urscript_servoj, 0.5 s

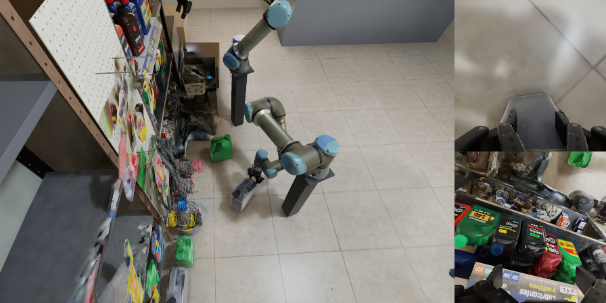R joints 45 -127 110 -95 -69 -42, 376 -530 438, 49 1 -87, -2 100 0, 88. L joints 1 8 117 -212 -82 -111, 177 205 -468, 13 7 -99, -39 92 2, 49. Camera 688 907 1128, -22 -53 -82, -92 39 0
servoj([0.7816, -2.2206, 1.9259, -1.6623, -1.2116, -0.7247]) # right
rq_move(0) # right
servoj([0.0205, 0.1473, 2.0402, -3.6959, -1.4394, -1.9357]) # left
rq_move(113) # left

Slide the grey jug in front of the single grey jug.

servoj([0.2310, 0.1072, 1.9935, -3.6240, -1.4310, -1.8524]) # left
rq_move(112) # left
